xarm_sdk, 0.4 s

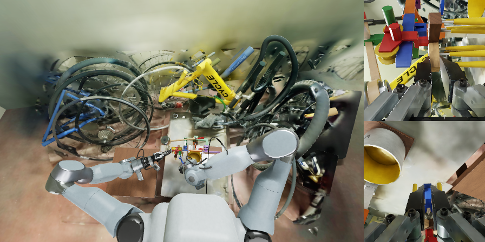R 308 46 170, 35 20 -91, -51 86 -1, 9. L 383 125 176, 44 -90 2, 3 0 -100, 12. Camera 79 34 1187, 46 3 -89, 5 -100 -1
right.set_servo_cartesian([308.5, 46.2, 169.6, -179.5, 23.8, -149.0])
right.set_gripper_position(73)
left.set_servo_cartesian([383.1, 124.8, 175.9, -89.1, 1.5, -153.9])
left.set_gripper_position(97)

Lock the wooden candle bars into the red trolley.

right.set_servo_cartesian([315.2, 48.4, 170.5, -179.0, 23.8, -148.5])
right.set_gripper_position(0)
left.set_servo_cartesian([383.0, 124.8, 175.8, -89.0, 1.5, -153.9])
left.set_gripper_position(0)
